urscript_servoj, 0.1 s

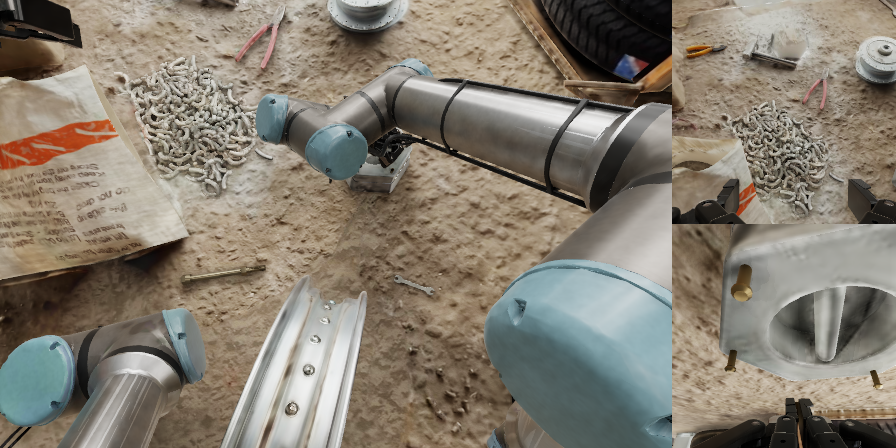R joints 129 -60 96 -96 -139 -232, 454 -137 117, 22 -79 -56, 96 26 1, 6. L joints -75 -54 -112 -74 82 -168, 382 343 450, 51 0 -86, 1 -100 1, 87. Camera 72 3 770, 29 0 -96, 2 -100 0
servoj([2.2520, -1.0473, 1.6755, -1.6772, -2.4282, -4.0487]) # right
rq_move(238) # right
servoj([-1.3132, -0.9420, -1.9519, -1.2954, 1.4362, -2.9244]) # left
rq_move(0) # left

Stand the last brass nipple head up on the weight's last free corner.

servoj([2.2514, -1.0249, 1.6869, -1.7103, -2.4283, -4.0492]) # right
rq_move(254) # right
